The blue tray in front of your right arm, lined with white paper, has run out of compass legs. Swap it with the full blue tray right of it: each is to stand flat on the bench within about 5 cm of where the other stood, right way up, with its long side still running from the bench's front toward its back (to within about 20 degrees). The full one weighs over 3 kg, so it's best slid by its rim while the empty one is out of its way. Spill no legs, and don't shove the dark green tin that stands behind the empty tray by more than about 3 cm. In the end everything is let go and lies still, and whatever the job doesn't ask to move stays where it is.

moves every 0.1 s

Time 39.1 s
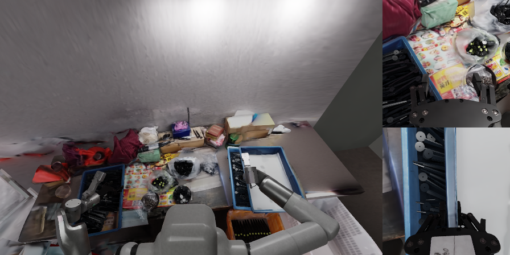C547 R584764386518589542598481500015e624695299 L395745368534559573592494463070e394743255

R508462507504494484486
R507460510505492484486
R507461510505492485485
R506469509505494489484
R504476508504496492483
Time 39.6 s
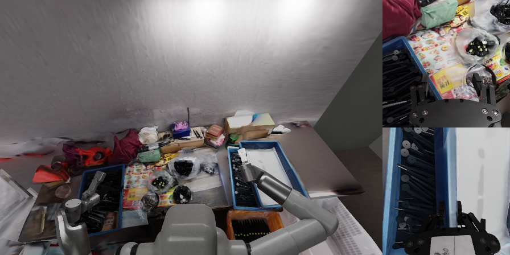C547 R589750388533581548590458509017e623691302 L395745368534559573592494463070e394743255

R503484506503498495490e498488501
R501488505503499498490
R500492503
R500493503
R501493504
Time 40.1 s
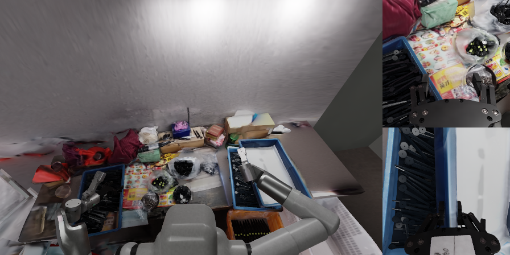C547 R589748389534580549589456510017e623689302 L395745368534559573592494463070e394743255

R501493504
R501494503
R500496502
R500498501
hold
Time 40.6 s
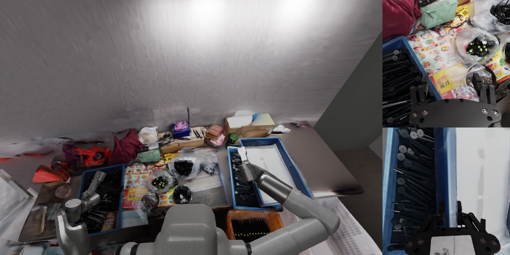C547 R589746390535579550589455509017e623689302 L395745368534559573592494463070e394743255

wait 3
R511501507
R523503513500501499490
R540506519499503498490
R547508524498503498490
R553508526499504499490
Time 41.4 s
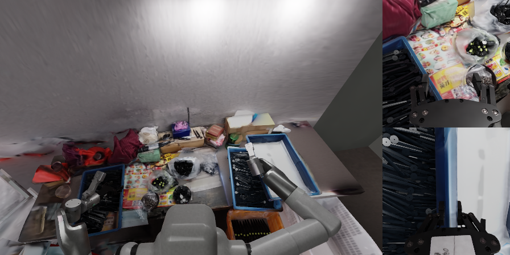C547 R605748399538578550587452509017e623690301 L395745368534559573592494463070e394743255

R552509525499503499490
R553510524498503498490e497497506
R552509525498504498490e495495511
R552506527499504498490
R552506528499503498490
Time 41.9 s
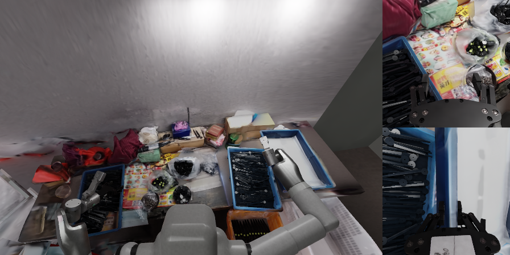C547 R632751412542578547586450506017e621690305 L395745368534559573592494463070e394743255

R551510526498503498490
R551510525499503498490
R544521522499503499490
R539531517498503500490
R522543508
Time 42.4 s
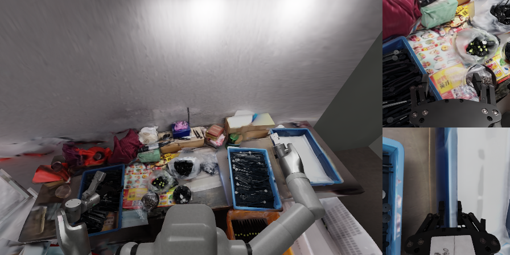C547 R653760423544578545586449504017e615691317 L395745368534559573592494463070e394743255

R511548501499501501490
R502549497498500505490
R501543497498500506490
R501533498499501506490
R501528497499501507490
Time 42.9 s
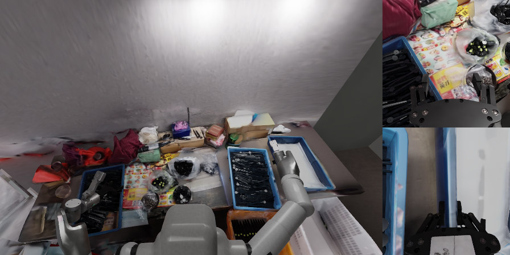C547 R653780424537582544590457505017e611699322 L395745368534559573592494463070e394743255

R501523498499501507490
R500524496498501507490
R500521497499500505490e495515504
R501518496499500504490e496514502
R499512496499501504490
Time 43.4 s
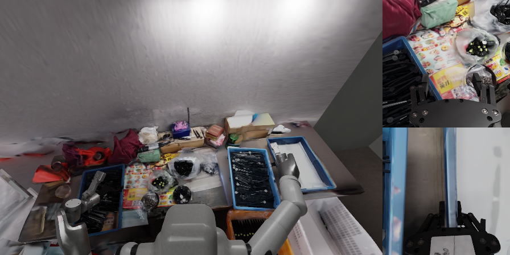C547 R653788424530585544593465505016e609704324 L395745368534559573592494463070e394743255

R500506497
R500503498
R500503498
R500503497
R500503497
